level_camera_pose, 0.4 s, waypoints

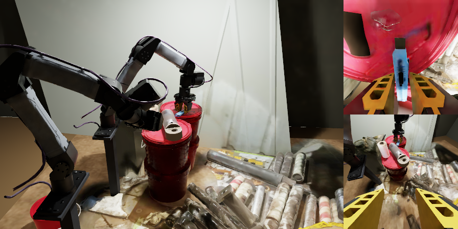R -78 382 831, 26 54 80, 95 1 -32, 55. L 58 540 1302, -7 99 -8, 88 2 -47, 24. Camera 562, 0 39 92, 100 0 0
R480595458526554580595501468055 L515635575493599492588502453024

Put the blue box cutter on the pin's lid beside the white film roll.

R480595458526554580595501468056 L511606568507600503542500409017
